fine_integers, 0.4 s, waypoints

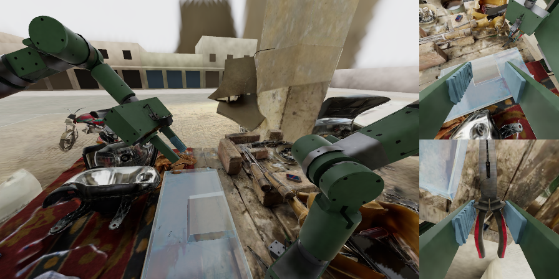R 252 -162 37, 1 0 -100, 52 -85 1, 40. L 442 81 251, -12 -63 -76, -99 17 1, 48. Base. Camera 132 -3 430, 91 0 -42, 0 -100 0
25183,-16167,3716,30172,8527,94,4002,44245,8092,25122,16377,-19397,5893,4798,0,0,0

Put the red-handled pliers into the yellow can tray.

25416,-16468,15538,30110,9054,139,0,44272,8100,25123,16395,-19375,5903,4741,-5,0,-5
